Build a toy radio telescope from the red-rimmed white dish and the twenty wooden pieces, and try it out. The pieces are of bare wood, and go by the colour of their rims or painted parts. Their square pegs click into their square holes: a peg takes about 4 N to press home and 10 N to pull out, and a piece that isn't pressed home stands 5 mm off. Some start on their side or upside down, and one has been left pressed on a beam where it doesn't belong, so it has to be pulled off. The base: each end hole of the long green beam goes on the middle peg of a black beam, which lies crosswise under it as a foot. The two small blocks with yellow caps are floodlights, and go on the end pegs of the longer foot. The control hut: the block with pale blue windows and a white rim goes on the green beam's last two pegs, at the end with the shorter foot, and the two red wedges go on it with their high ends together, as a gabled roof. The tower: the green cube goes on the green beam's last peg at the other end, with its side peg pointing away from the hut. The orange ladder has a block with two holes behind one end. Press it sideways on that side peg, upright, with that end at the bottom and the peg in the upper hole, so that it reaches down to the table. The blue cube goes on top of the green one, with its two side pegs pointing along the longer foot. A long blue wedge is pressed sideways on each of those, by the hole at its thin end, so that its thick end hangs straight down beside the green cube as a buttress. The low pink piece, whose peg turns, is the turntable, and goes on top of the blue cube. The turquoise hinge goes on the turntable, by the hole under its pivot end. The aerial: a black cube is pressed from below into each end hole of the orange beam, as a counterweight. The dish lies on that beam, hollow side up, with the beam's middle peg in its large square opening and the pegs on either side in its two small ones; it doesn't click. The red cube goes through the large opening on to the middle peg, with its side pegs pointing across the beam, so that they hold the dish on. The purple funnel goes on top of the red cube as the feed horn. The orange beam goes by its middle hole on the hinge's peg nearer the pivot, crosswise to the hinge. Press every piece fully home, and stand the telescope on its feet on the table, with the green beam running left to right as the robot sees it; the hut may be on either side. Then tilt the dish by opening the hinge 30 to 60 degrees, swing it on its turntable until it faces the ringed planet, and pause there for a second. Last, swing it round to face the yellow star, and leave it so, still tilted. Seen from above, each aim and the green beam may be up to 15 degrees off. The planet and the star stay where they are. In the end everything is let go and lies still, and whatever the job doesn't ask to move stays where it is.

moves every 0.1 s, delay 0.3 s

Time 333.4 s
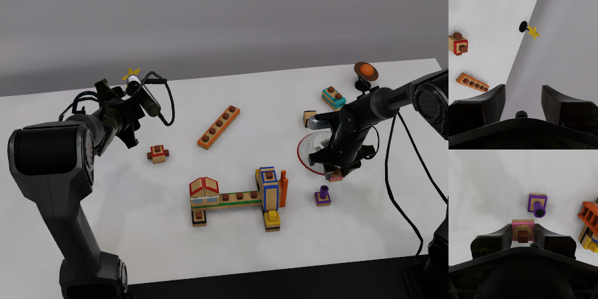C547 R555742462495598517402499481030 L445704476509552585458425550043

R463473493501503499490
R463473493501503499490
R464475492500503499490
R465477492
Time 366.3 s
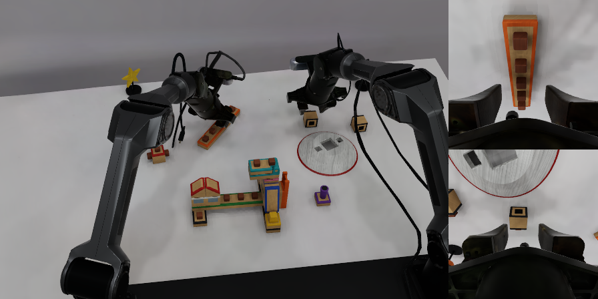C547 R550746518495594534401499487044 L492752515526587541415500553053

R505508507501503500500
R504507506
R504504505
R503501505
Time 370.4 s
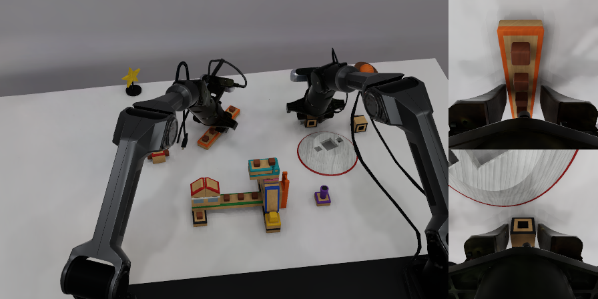C547 R551758522496593536400499491031 L493759516526587542415500553031

R501501498499500500470 L499500499500500500470
R501487498
R500473498
R491463495503497501490
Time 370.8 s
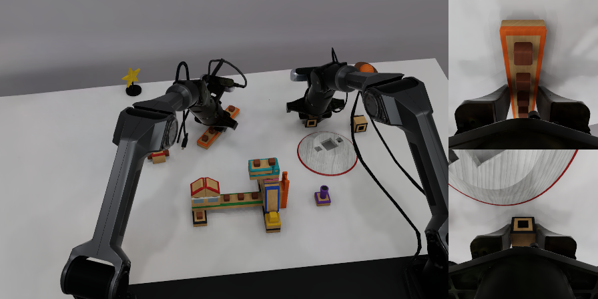C547 R552758522496593535400499491031 L493759516526587542415500553031

R482456494507493502490
R477460492508491503490
R469468487510488503490
R465473482511486504490
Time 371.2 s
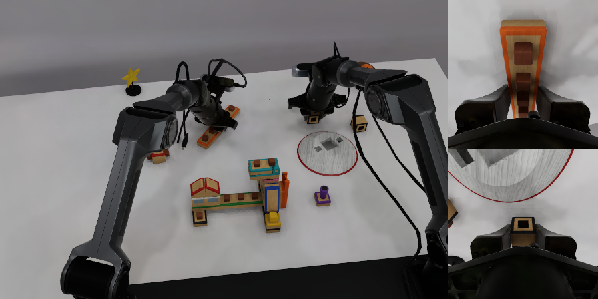C547 R552750520497593535400500491031 L493759516527587542415500553031

R467477483511487504490
R467476481512487505490 L500489500
R467475479512487505490 L500477500
R470476479512487505490 L500472500
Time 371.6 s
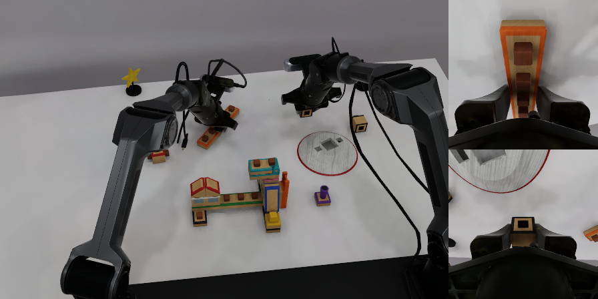C547 R544742514490590542403499478031 L493759516527587542415500553031

R472476478512487505490 L504465493499501497490
R474476476512487505490 L508462486497501494490
R474475474512487505490 L512460480495502492490
R480480483509491504490 L509472485496502494490
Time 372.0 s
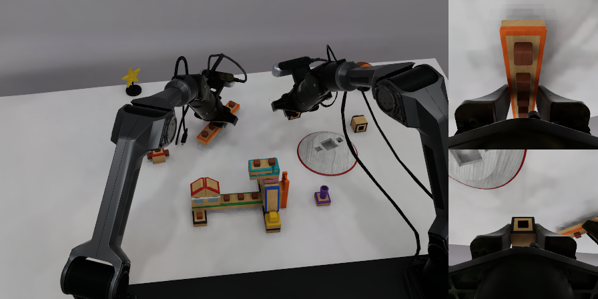C547 R536737507480585549406499465031 L493752516527587542415501553031

R481480481509491505490 L511474482495502493490
R482479477510490505490 L513475477494503491490
R481477471511489506490 L517472470493503489490
R484481479509492505490 L513476478495503491490
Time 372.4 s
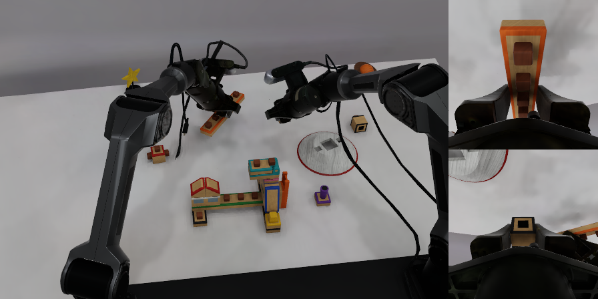C547 R530732499472580553411499454031 L497741511535586538416510553031

R484480477509491505490 L513475479495502491490
R485479473510490506490 L515473476494503490490
R485477467511488506490 L517470471493503488490
R487481476509491505490 L514476478495503491490
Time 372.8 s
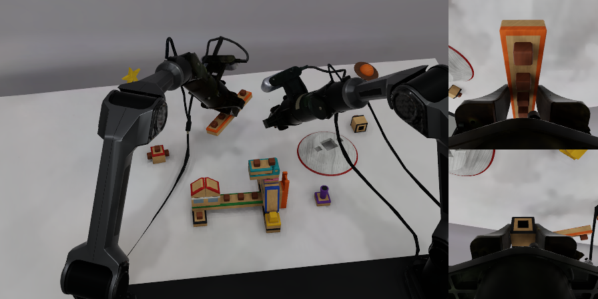C547 R526728491464575556416499446031 L501733504544583533419522554031

R488481474509491506490 L514475477495503491490
R490480470510490506490 L515474474494503490490
R490478463511489507490 L518469469493504488490
R491482473509491506490 L515475477495504490490
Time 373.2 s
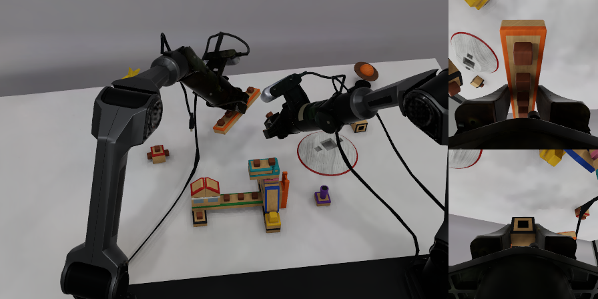C547 R523723482455569557422501438031 L505725497554580527422534553031

R492482472509492507490 L516474476495504490490
R495481468510491507490 L517473473494504490490
R497479463511490507490 L519469468492504488490
R496482472509492506490 L516476475494504491490
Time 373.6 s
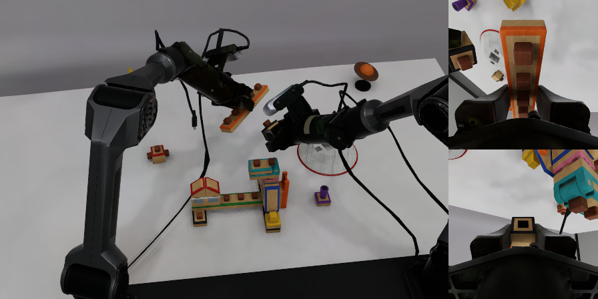C547 R522719472447562558428502431031 L510717490563574522428546552031

R498482472509492507490 L516475474494504490490
R500482471509492507490 L516475474494504490490
R501482469509492507490 L516473473494504489490
R500483472508493507490 L516474475495504490490
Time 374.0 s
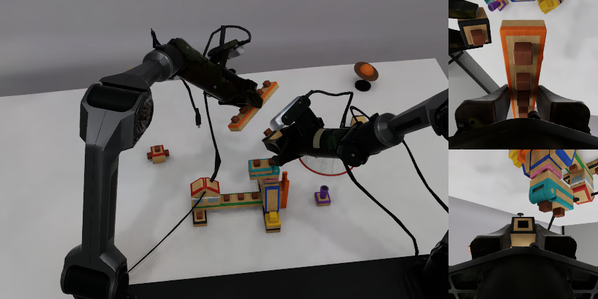C547 R522716461438554557435505424031 L514709483571569517434556550031

R499486482506495505490 L511482482497504493490
R491479492505496505490 L513479478496504492490
R483471498505497504490 L516474473494504490490
R484475500504497504490 L514478477495504492490
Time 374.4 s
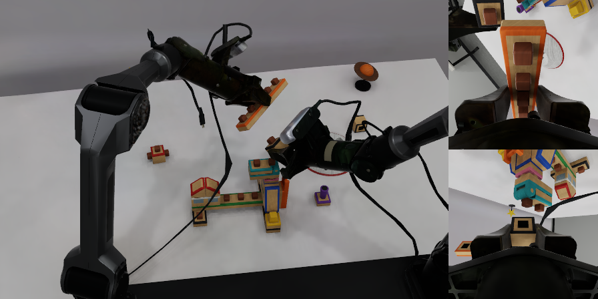C547 R523712453432548555440507420031 L518701476578562513441565547031

R490483500503498503490 L509485485497504494490
R496491500 L504493492498502497490
R497493499 L502497494
R497493499 L502497495
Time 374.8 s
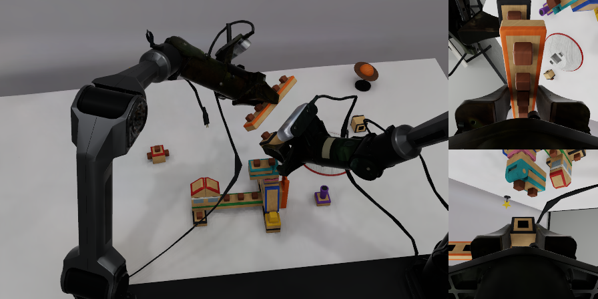C547 R519707452429544555442508419031 L522696471582556509447571546031

R497493499 L502496496
R498494500 L502497497
R498496501 L502497497
R499497500 L501498499
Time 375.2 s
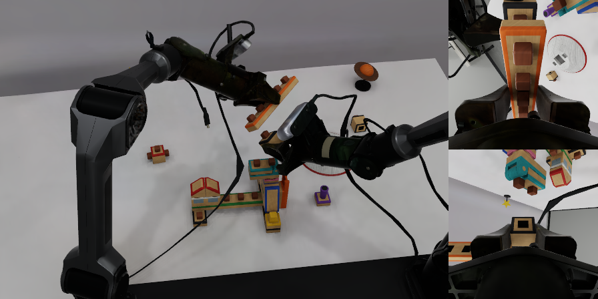C547 R520706452429544555442508419031 L522696470583555508447572545031

R499498500
hold
hold
hold
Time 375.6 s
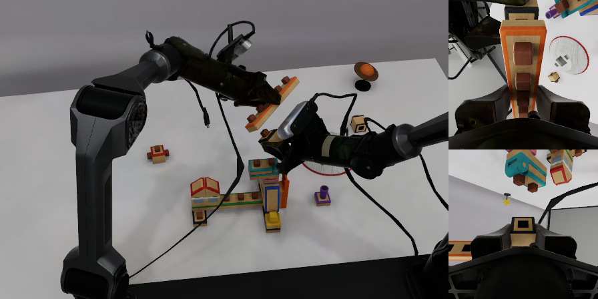C547 R519706452429543555442508419031 L522695470583555507448572545031

R496496501
R493494502499499499490
R494495502
R498500501
R501503500
R501503500
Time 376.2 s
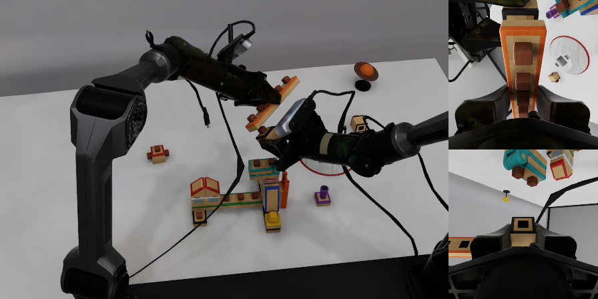C547 R517703453428542555443508419031 L522695470583555507448572546031

R500502500
R500502500
R500501501
R499500501
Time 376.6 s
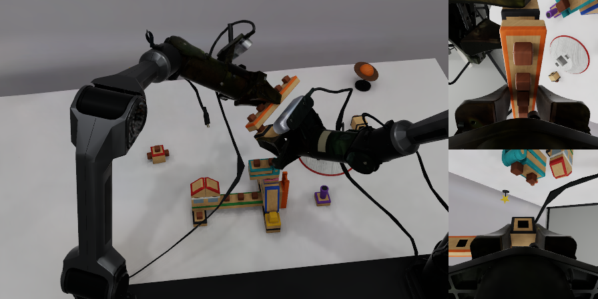C547 R517703453428543555443508418031 L522695470583555507448572546031

R499499501
R499499501
R499499501
hold
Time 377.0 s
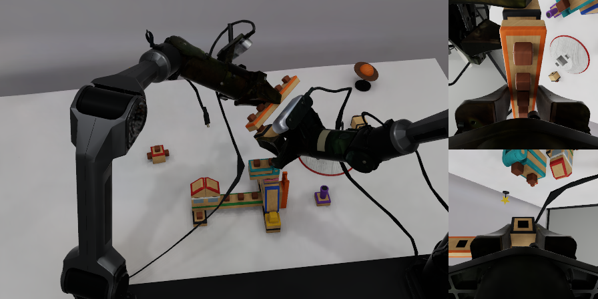C547 R517703453428544554443508418031 L522695470583555507448572546031

hold
hold
hold
R498499501
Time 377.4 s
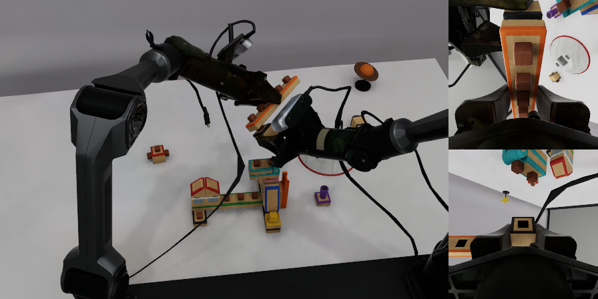C547 R517703454428543554443508418031 L522695470583555507448572546031

R497498501
R492485504503500503490 L503507495498502501490
R487473506505499507490 L507513491497503502490
R485466507508501511490 L509516488496504502490
R484460507512503515490 L511520485495505502490
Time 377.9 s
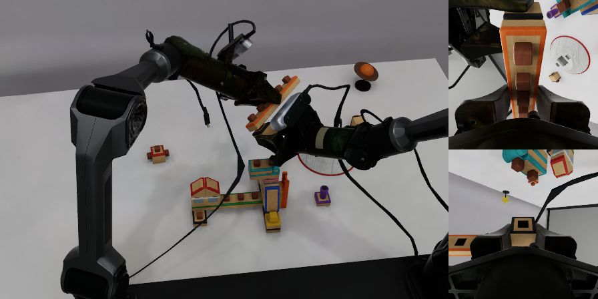C547 R516702454429544554443508418031 L522695470583555507448572546031

R486464506510498513490 L510520486495505503490
R487465505508491512490 L510519486495505502490
R485465504508493507490 L510519486494504502490
R483466503510499502490 L510519485495505502490
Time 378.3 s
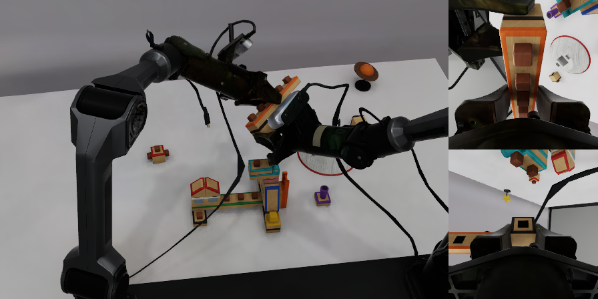C547 R515701455429542556441508420031 L522695469583555507449572547031

R484465505506501507490 L510518483496506502490
R486465505502499513490 L511518482496507502490
R487465504506497513490 L511518483495506502490
R487466502512496510490 L511518483495506503490
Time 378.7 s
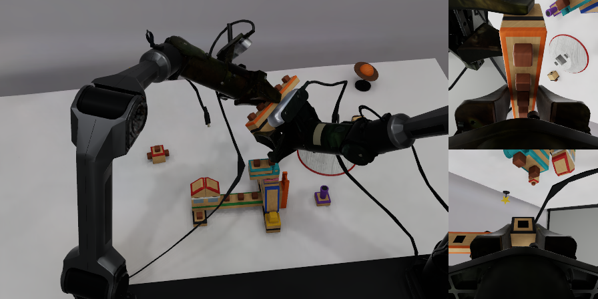C547 R515701455430546555441507420031 L522695470583555508448572546031

R491474502511497507490 L508513486497505502490
R493480501509497505490 L505508490499504501490
R494485501507498504490 L503505492499503501490
R495487500506498504490 L502504493499503501490
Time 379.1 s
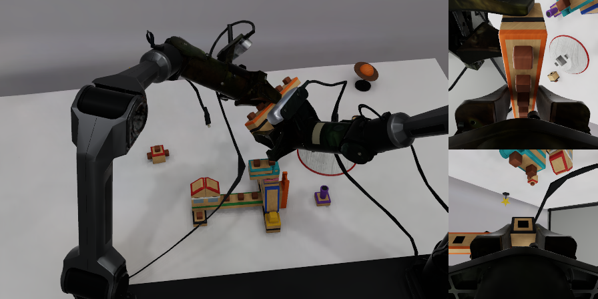C547 R515702455429545554441505419031 L522695470583555508448573544031

R496490499506498503490 L501503494500503501490
R497493499505498503490 L501501495
R498495499504498502490 L500500496500502501490
R499498498503498501490 L499499497
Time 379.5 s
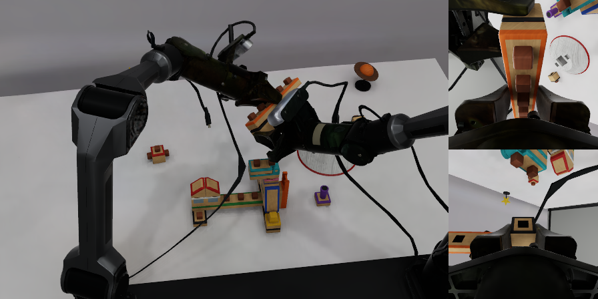C547 R515702455429545554442506419031 L523695470583555507448573545031

R500500498503499500490 L498498499501501500490
R501502498 L497497500
R501503498502498499490 L497497500
R501502497502498499490 L497497500
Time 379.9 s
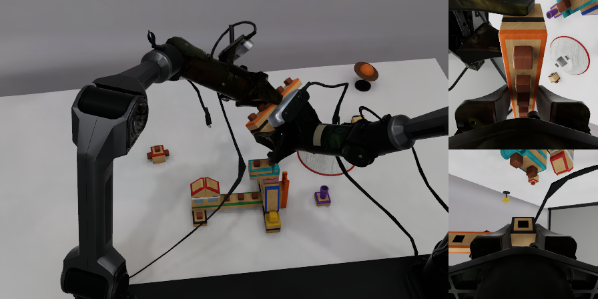C547 R515702455429544554441505419031 L523696470583555507448573545031

R501502498 L497497500
R501502498 L497497500
R501502498 L497497500
R501502498 L497497500
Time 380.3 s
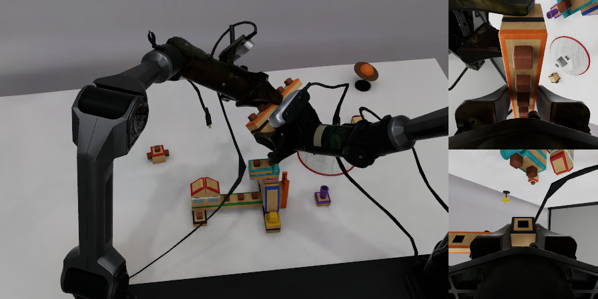C547 R515702455429544555441505419031 L523696470583555507448573545031

R500502498 L497497500
R500502498 L498497500
R501502499 L498498501
L498498501
L499498501
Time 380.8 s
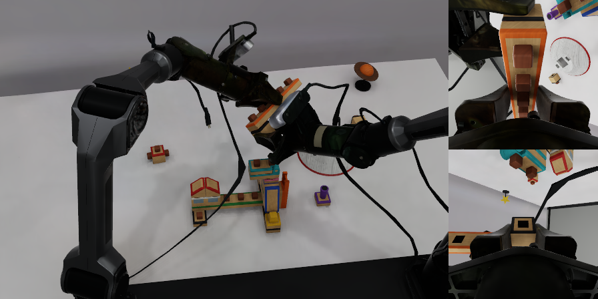C547 R515702454428543554442506419031 L523695469583555506448573545031

hold
hold
hold
hold
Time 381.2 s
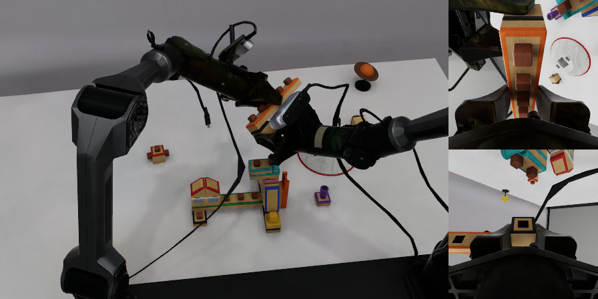C547 R515702454428543554443508418031 L523695469583555506449573546031

R500501500499501500514
R500501500499501500514
R501501500499501500512
L500501502
L500502503499497500490
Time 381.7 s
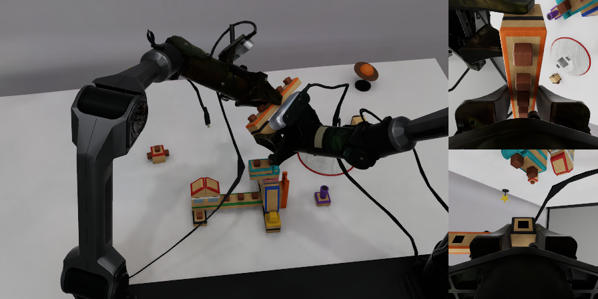C547 R515702454428543554444509418043 L522695469583555505449572548031

L500502502499497500490
L501502502
R505497497 L501502501
R509494492 L501502501
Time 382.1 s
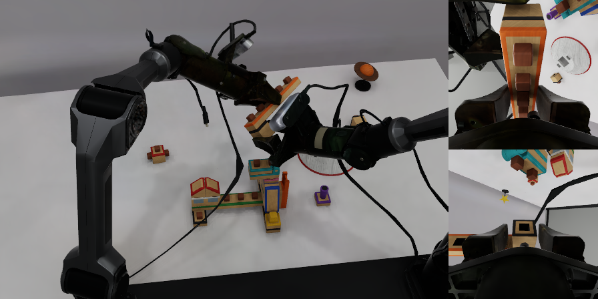C547 R516702454428543554443509418044 L522694469583555506450572548031

R520490488
R529489486499501500500
R532499499498504499500
R533511514497507497500
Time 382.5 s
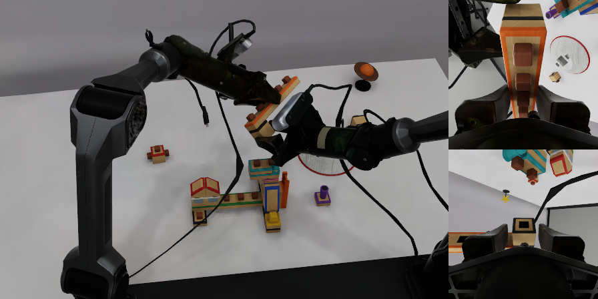C547 R518700452428543555442507419044 L522695470583555507448572547031

R532519524496509497500
R522514517497506498500
R519516518496506498500
R520518522496506498500
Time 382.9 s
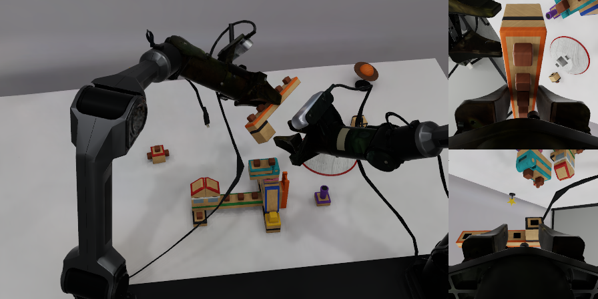C547 R529701454433546558437506423044 L522695469583555507448572547031

R525521527496508498500
R518516520497506499500
R517515521497506499500
R520517524497506499500
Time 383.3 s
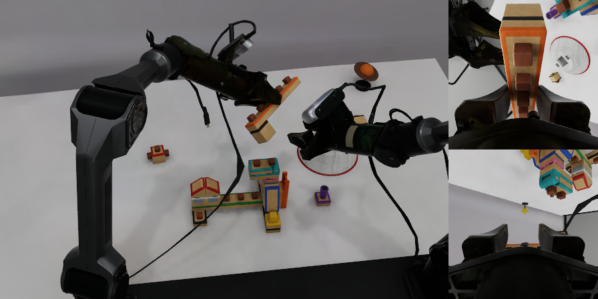C547 R536707461440551561430503429044 L522695469583555507449572546031

R524520529496508499500
R516513523498505499500
R516512523498505500500 L500503501499500499490
R518513526498506499500 L500506502498500497490
